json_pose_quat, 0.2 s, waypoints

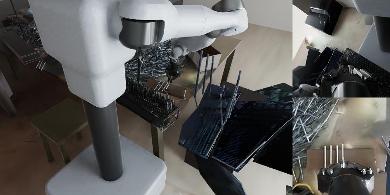R 501 -32 578, 13 24 -96, 21 -95 -21, 3. L 258 -16 843, -6 -57 -82, -47 74 -48, 15. Camera -432 -549 1324, 63 46 -63, 60 -80 0
{"right": {"position": [0.501, -0.032, 0.578], "rotation": [0.114, -0.986, -0.098, -0.078], "gripper": 0.003}, "left": {"position": [0.258, -0.016, 0.843], "rotation": [0.103, 0.220, -0.927, 0.285], "gripper": 0.015}}

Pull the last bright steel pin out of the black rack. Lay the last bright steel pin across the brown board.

{"right": {"position": [0.500, -0.033, 0.561], "rotation": [0.113, -0.986, -0.098, -0.077], "gripper": 0.000}, "left": {"gripper": 0.016}}
